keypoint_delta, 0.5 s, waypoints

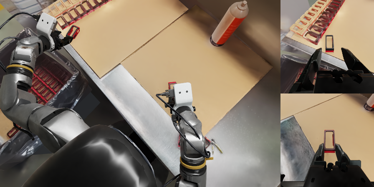R 117 638 167, -9 71 70, 99 0 12, 27. L -283 641 401, 34 65 68, 90 -2 -44, 50. Camera 693, 0 96 26, 100 0 0

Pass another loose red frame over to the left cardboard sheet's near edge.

R502480483513470529477443541 L501500499502500500494500503
